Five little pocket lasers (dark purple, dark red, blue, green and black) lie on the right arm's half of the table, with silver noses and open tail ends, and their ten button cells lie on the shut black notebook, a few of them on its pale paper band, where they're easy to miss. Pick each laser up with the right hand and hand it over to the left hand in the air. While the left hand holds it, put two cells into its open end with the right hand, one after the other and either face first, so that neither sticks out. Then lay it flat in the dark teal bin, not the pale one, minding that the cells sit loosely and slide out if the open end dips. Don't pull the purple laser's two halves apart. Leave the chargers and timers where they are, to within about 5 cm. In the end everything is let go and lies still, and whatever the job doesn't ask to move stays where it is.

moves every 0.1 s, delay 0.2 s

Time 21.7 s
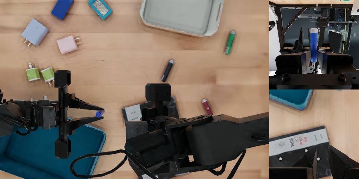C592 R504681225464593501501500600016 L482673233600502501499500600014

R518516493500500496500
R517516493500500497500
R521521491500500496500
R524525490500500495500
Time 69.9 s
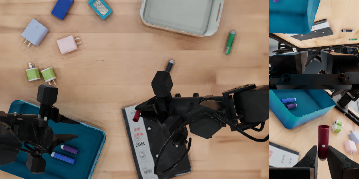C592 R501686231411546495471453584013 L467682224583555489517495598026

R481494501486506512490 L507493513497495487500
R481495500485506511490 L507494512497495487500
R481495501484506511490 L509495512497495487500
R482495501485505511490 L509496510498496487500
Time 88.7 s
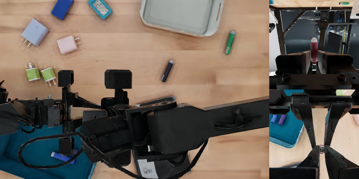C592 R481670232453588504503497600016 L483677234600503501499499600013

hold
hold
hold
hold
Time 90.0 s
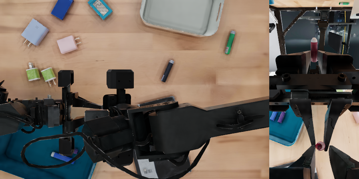C592 R483671232455589504501497600021 L483677234600503501499499600013

R523515514509485492500 L486501493503505513490
R523517514509485491500 L486504491504505517490
R522517514508485491500 L487505489505506519490
R521518515507484491500 L488504487504506518490
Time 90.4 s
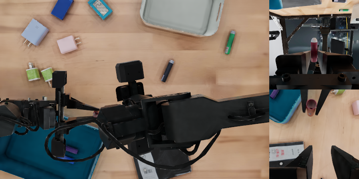C592 R492676237462592506484487598025 L479678232599516497503496600013

R521519515506484492500 L489505486504506518490
R521518514506484492500 L489506487504505518490
R522518515505484491500 L489508487504505518490
R521518515505483491500 L490507487504505518490
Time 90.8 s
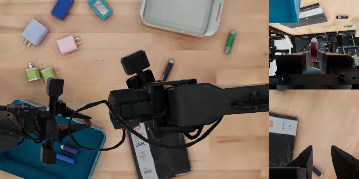C592 R501683243472596506461482590025 L474681227591542492513493599013

R521520515504483492500 L491508486504505519490
R520519515504483492500 L491509486504504519490
R520520514502483492500 L491510487504503519490
R520520515502483492500 L491510487504504519490
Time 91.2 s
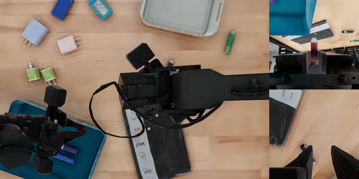C592 R511692250483598506437484576025 L469684221574567489522492597013

R519521514501483492500 L492510488504504519490
R519522514501483491500 L492511487504504519490
R517523513500483492500 L493512488504503518490
R515522512500484493500 L493512490504502517490
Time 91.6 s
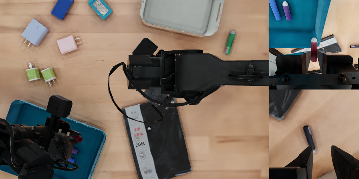C592 R518698255492600505421491561025 L466688217555583489528494596013

R510515507500490495500 L496508494502501511490
R504511503499493497500 L497509493502502512490
R503511502499494497500 L496512492504502515490
R502507502499495499500 L497508494503501511490
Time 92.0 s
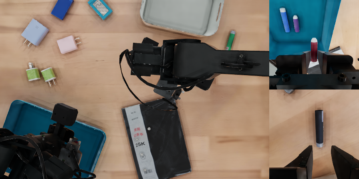C592 R523705259500600503411499545025 L464692214537593492531496595013

R501503501 L497508497502501510490
L498509497502501510490
L498508496503501510490
L499507497502501507490
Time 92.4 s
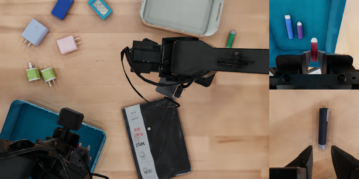C592 R524708259502600502409501540025 L462695212521598495533498594013

L500505498501501506490
L499505499502501506490
L500504499502500505490
L499504499501500505490
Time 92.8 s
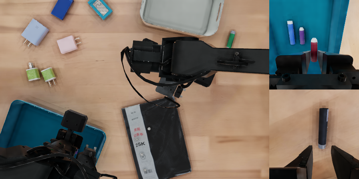C592 R524708259502600502409501540025 L462698211509600498534499594013

L500505500501500505490
L500503499501501503490
hold
hold
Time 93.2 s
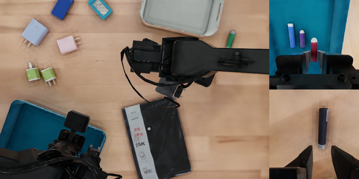C592 R524708259501600502409501540025 L461700211502600500534499594013

hold
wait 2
R498509498500501499500 L501510501
R497516497 L501520500
R497518498 L500530499
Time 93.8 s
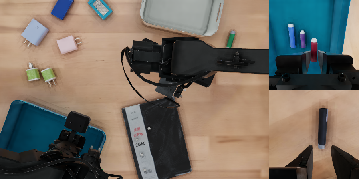C592 R524708259502600502409501541025 L461700211503600500535499594013

R499515499 L501534499
R500508500501501500475 L501527500
R500503500501501500475 L500519501
R499491498500501500486 L500508500499499500514
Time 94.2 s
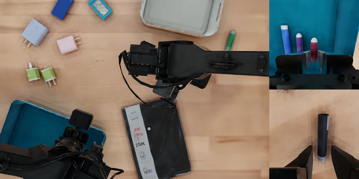C592 R523714258502600502409501542013 L462713211502600500535499594013

R497481498500501501489 L500503500500499501511
R493477496501505509489 L500491500500500500513
R492479494502509515489 L499482501500500500505
R489481493502510517490 L499472503499500498500
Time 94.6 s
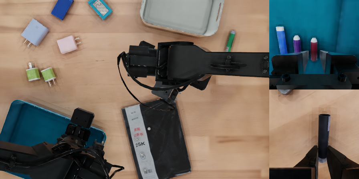C592 R523710257500600502410499543012 L462715211502600500535499594023

R489483493501509516490 L501464505499500497500
R492489495500507510490 L500474504
R491489494499507511490 L501481503498500491500
R487486492499509515490 L501485504496499485500
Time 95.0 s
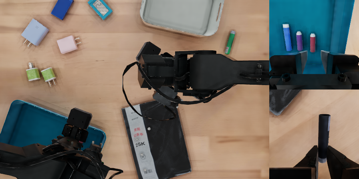C592 R518703254479598505418480554011 L462704212504600499534500594026

R485484490498510518490 L502483505495499481500
R485485490497510518490 L502483506495499482500
R485486490496510518490 L502484507496498482500
R484488490496509518490 L502484508496498482500
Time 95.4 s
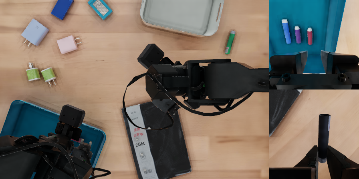C592 R513697251458590507433464565011 L462697214527596494534497594026

R484487490494509517490 L503484508496498481500
R484488490493508517490 L502484509496497482500
R484488490492508517490 L502484510496497482500
R484489489492508517490 L502485510496497482500
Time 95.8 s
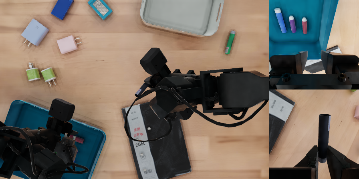C592 R507693247440580507450456574011 L463692217548587491530494595026

R483489489491507517490 L502486510496497482500
R484490490491507517490 L503486511496497482500
R484491490490506517490 L503486512496496482500
R484491490489506516490 L504486512496496482500
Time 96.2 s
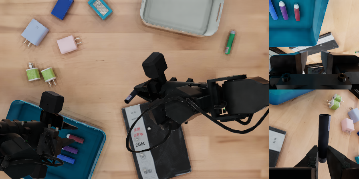C592 R500689242423564506469455584011 L465686220569572489525492597026

R483492490488504516490 L504487513496496482500
R483493491488504516490 L504487512495496482500
R484493490488504516490 L504489513496495483500
R484493491487504516490 L506488513496495482500
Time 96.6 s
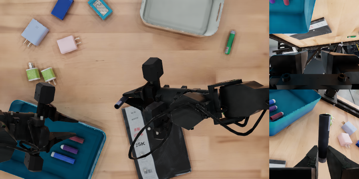C592 R493685238410543504487465593011 L467680225586549490517492598026

R483493492487503515490 L507489513496495482500
R484494492487502514490 L507490512495495483500
R490496494492501509490 L504495508497497490500
R492498496493500508490 L505497506498497492500
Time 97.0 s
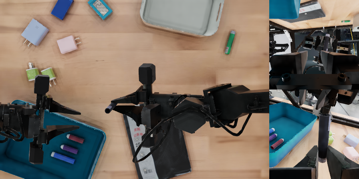C592 R486683234403525502498481598011 L470676230596526494508494600026

R491498496493500508490 L507496506497497491500
R491498496493500508490 L506496505497497491500
R492497497494500506490 L505498505498498493500
R494499498495500505490 L504499503499498494500
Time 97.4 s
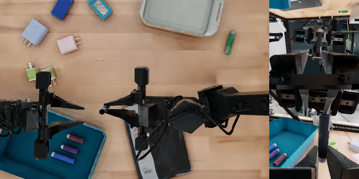C592 R483682233401515501500490599011 L472675232599516497504496600026

R495500498496500504490 L504499502499498495500
R495499498496500504490 L504499501498499495500
R495499499496500504490 L504500502498499496500
R495499499496500504490 L503500501499499496500
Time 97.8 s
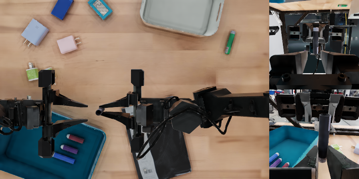C592 R481681232400509501501497600011 L474674233600507499501498600026

R496500499498500503490 L502500500499499497500
R498500500
hold
hold
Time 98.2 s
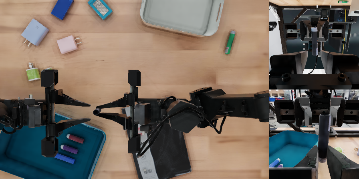C592 R479681232400504501501501600011 L475674234600502500500500600026

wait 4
L506500501
L513501501
L515500501
L512500500
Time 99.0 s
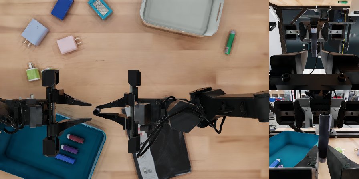C592 R479681232400504501501501600011 L476674234600503501499499600026

L506499500500500500473
L503499500500500500473
L501499499500500499484
L501500500500499499486
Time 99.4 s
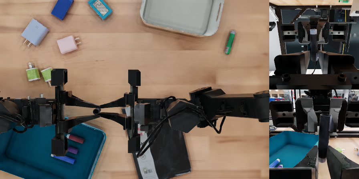C592 R479681232400504501501501600011 L480674234600503500500500600015

L500501501500499500486
L500499500500500500486
R500500500499500500514
R500500500500500500513
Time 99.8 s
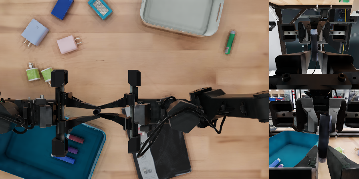C592 R479681232400504501501501600011 L480674234600502500500500600014

R500499500500500500510
hold
hold
hold
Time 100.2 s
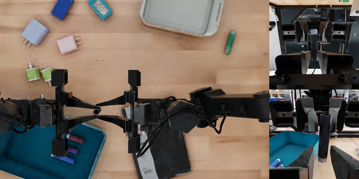C592 R479681232400504501501501600022 L480674234600502501499500600014

R508501498500500500493
R517504496500500499493
R520508494499498491495
R518509493499497484500
R516510493499497481500
R517513492499497480500
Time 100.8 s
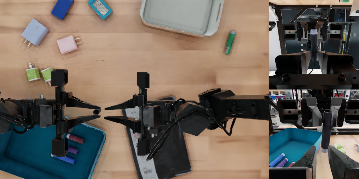C592 R486683230401515499499502600016 L480674234600502501499500600014

R517511492499497480500
R516512491499497480500
R515513492499498480500
R515511492499499481500
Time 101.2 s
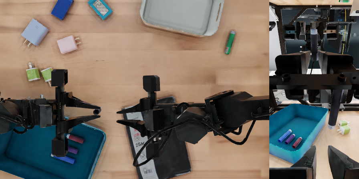C592 R492687227409541495496503600016 L480674234600502501499500600014

R515512491499499481500
R515513491500499480500
R515513491500499480500
R515513491500500480500
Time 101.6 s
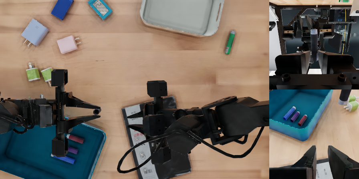C592 R497691224421561493495505600016 L480674234600502501499500600014

R515514492501500480500
R515514492501501480500
R515514492502501481500
R514514492502501482500
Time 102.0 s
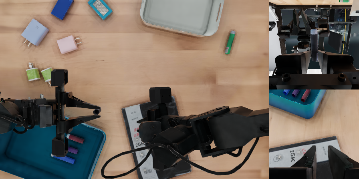C592 R503695221441580494497505600016 L480674234600502501499500600014

R508510495501501488500
R506508497501501490500
R506509496501501490500
R507509497501501490500
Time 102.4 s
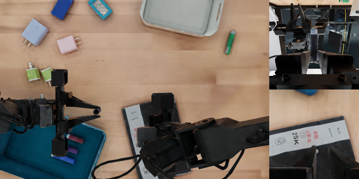C592 R507700218459591497499503600016 L480674234600502501499500600014

R506508496501501492500
R504505498501501495500
R502503499501501496500
R502504500501500495500
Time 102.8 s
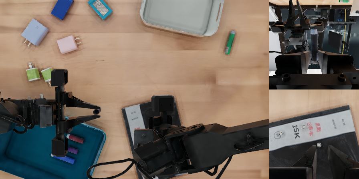C592 R509703217470595499501501600016 L480674234600502501499500600014

R502506500501501495500
R502506499501501495500
R502505499501500495500
R502504499501500496500
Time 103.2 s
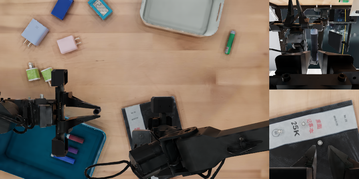C592 R509704217475597501501499600016 L480674234600502501499500600014

R501502500
hold
hold
hold
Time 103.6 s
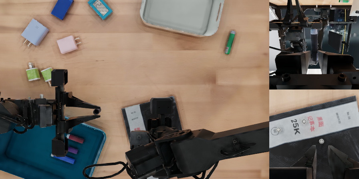C592 R510705216479598501501499600016 L480674234600502501499500600014

hold
R499507501
R496511501
R496514502
R497515501
R499511501
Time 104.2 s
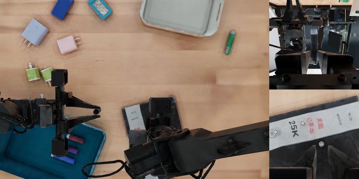C592 R509708217479598502502499600016 L480674234600502501499500600014

R500507500
R500503500500500500484
R500502501500500500484
R500501500500500500494
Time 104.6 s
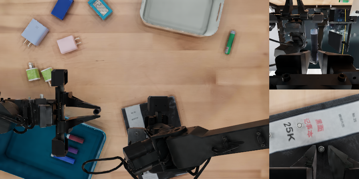C592 R508712217479598502502499600006 L480674234600502501499500600014

R500501500500500499494
R501501500500500499494
R499491502
R498482502
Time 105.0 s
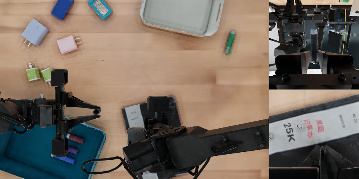C592 R508712217479598502502499600006 L480674234600502501499500600014

R491469507499500503494
R485459512499500506494
R480455516499500508494
R477453517500500509494
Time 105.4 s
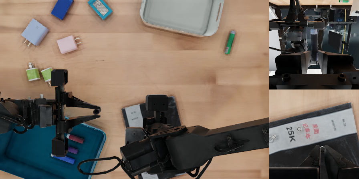C592 R505701219476597501502499600006 L480674234600502501499500600014

R475455519500500509494
R475457518500500509494
R473456518500500509494
R473456516501500509494
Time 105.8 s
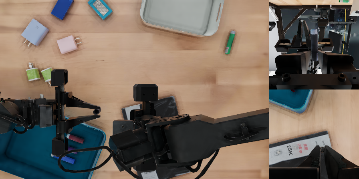C592 R495684226464593500502501600006 L480674234600502501499500600014

R476464513501500507494
R479470509501500506494
R485479506501500503494
R490487503
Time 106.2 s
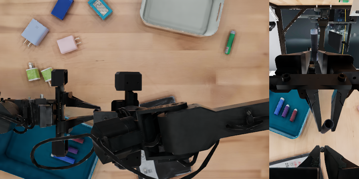C592 R484669231454589501502500600006 L480674234600502501499500600014

R496495501
hold
hold
hold
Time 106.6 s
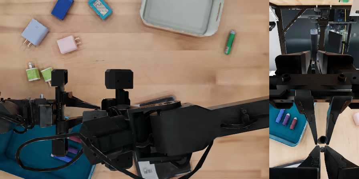C592 R482666232454589501502500600006 L480674234600502501499500600014

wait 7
R496501500
R491502500501501500494
R490504501
R492504502502501501494
R496503500
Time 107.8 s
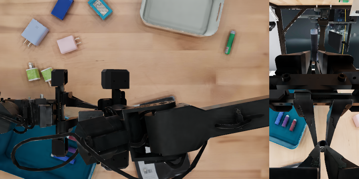C592 R479667232454589502502499600006 L480674234600502501499500600014

hold
R500500501500501500514
R500500501500501500510
R500500501500500500507
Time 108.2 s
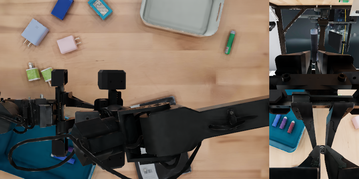C592 R478668232453588503503498600008 L480674234600502501499500600014

hold
hold
hold
R507502496
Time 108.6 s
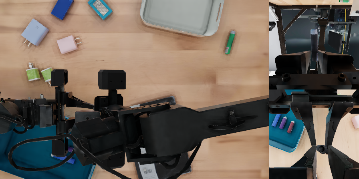C592 R478668232453588504503497600016 L480674234600502501499500600014

R514505491
R518512484499500498500
R519518479498500496500
R518517479498500496500
R516516478499499496500
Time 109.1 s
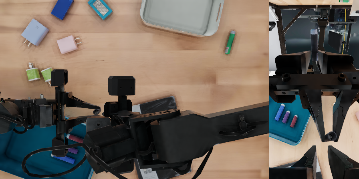C592 R484671228455589503503498600016 L480674234600502501499500600014

R515519475499499496500
R515519474499499495500
R515520474498500495500
R514520474499500495500
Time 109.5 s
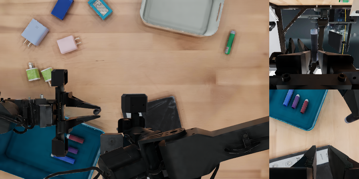C592 R492678217461592501501500600016 L480674234600502501499500600014

R514522475499500495500
R513521474499499495500
R513522474500500495500
R513522475500500495500
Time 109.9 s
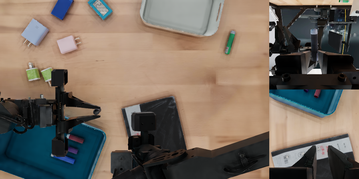C592 R497685208466594500501501600016 L480674234600502501499500600014

R513523474500500495500
R511522477500500495500
R510521479501500495500
R506513486
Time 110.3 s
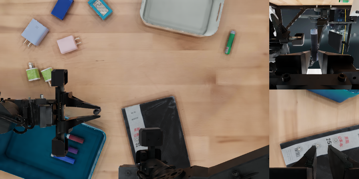C592 R502694199472596500502500600016 L480674234600502501499500600014

R505510490500500498500
R504512491
R504511491500500498500
R504509492
